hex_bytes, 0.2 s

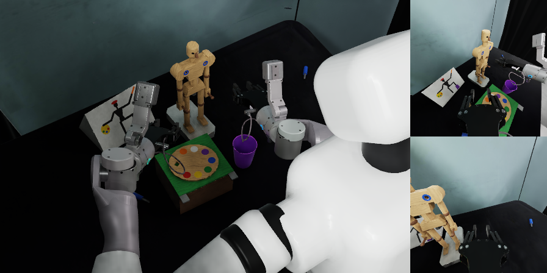R 107 977 939, -35 26 90, 94 10 34, 30. L -86 922 759, 28 48 83, 96 -7 -29, 42. Camera 1118, 1 79 62, 100 -1 0

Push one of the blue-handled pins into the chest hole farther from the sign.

795A2A8D56E065089E9E69109B578864774578B99F
